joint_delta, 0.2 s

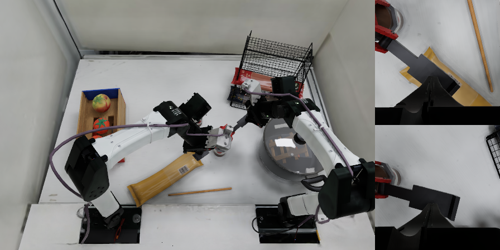R joints 11 79 63 -38 -28 -32, 320 -178 156, 42 56 -72, 79 -61 -1, 0. L joints -50 94 81 -55 26 47, 191 -6 150, -13 -55 -83, -98 22 1, 0. Camera -155 46 951, 49 -1 -87, 0 -100 1

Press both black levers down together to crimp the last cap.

R494511483533497492500 L502486471522503501500
